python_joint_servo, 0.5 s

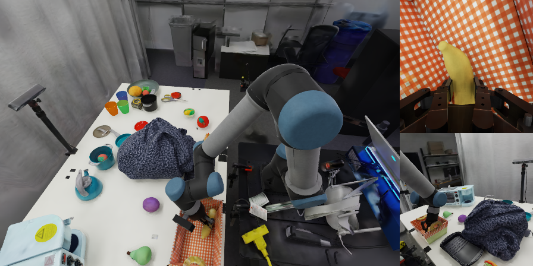R joints -169 -67 126 -125 -81 -54, 319 238 32, -42 7 -90, 80 -43 -41, 28. Camera 316 527 910, 8 -68 -73, -99 -12 0
arm.servo_j([-2.943, -1.174, 2.199, -2.173, -1.420, -0.945])
arm.gripper.move(0.028)

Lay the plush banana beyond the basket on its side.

arm.servo_j([-2.963, -1.252, 2.115, -2.022, -1.421, -0.940])
arm.gripper.move(0.000)
